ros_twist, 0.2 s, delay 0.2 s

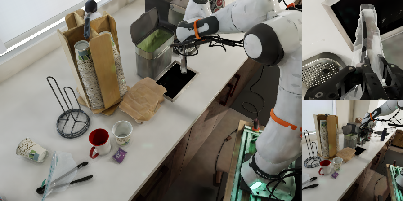R 501 -478 188, 17 -19 -97, 71 70 -1, 20. Camera 278 530 1026, 23 -57 -79, -93 -38 0

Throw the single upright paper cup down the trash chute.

twist: {linear: {x: 0.000, y: 0.000, z: 0.000}, angular: {x: 0.00, y: 0.00, z: 0.00}}
gripper: {position: 0.078}
